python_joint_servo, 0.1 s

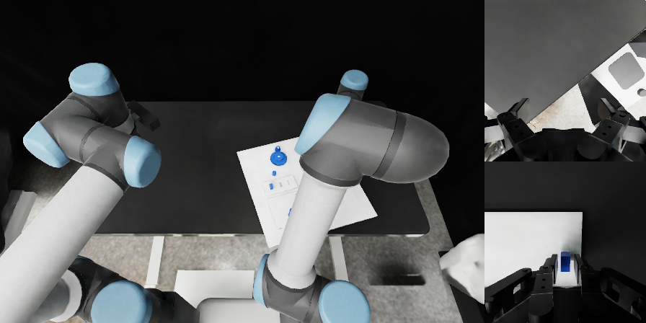R joints -203 -62 102 -130 -90 -39, 605 -363 41, 0 0 -100, 28 -96 1, 22. L joints -204 -116 117 -89 -90 17, 326 253 288, -4 2 -100, -66 -75 1, 85. Camera -81 -32 942, 54 1 -84, 0 -100 -1
right.servo_j([-3.546, -1.081, 1.783, -2.276, -1.573, -0.683])
right.gripper.move(0.022)
left.servo_j([-3.560, -2.018, 2.043, -1.550, -1.570, 0.304])
left.gripper.move(0.085)

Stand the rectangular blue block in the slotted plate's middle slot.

right.servo_j([-3.546, -1.079, 1.783, -2.275, -1.573, -0.682])
